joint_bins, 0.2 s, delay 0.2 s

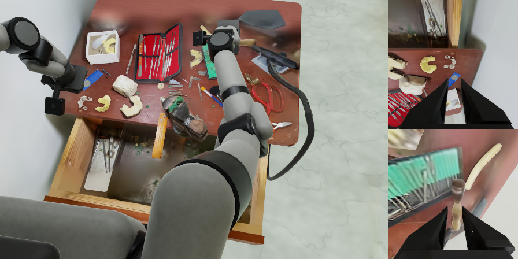R joints -35 11 -25 -61 -66 17 -55, 668 -202 21, 51 -14 -85, 86 8 50, 30. L joints -92 41 -109 -84 -43 -36 -35, 408 237 83, 13 18 -98, -1 98 18, 26. Camera 30 -182 747, 40 8 -92, 12 -99 -4

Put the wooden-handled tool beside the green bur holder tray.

126 125 130 134 127 126 127 0 128 128 128 128 128 128 128 74
